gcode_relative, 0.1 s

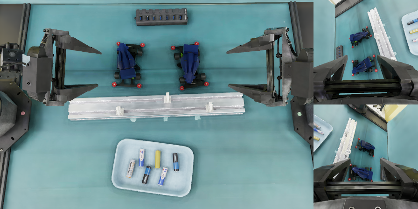R 51 -156 246, 15 88 -45, 84 13 53, 66. L 59 152 230, 15 -83 -54, -88 13 -45, 66. Camera -180 9 792, 27 0 -96, 0 -100 0

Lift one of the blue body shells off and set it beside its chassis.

T1 G91 G1 X5.6 Y3.1 Z-7.2 A-4.5 B-3.1 C2.0 S65.6
T2 G91 G1 X6.6 Y-3.4 Z-5.9 A4.8 B-2.7 C-2.5 S65.6
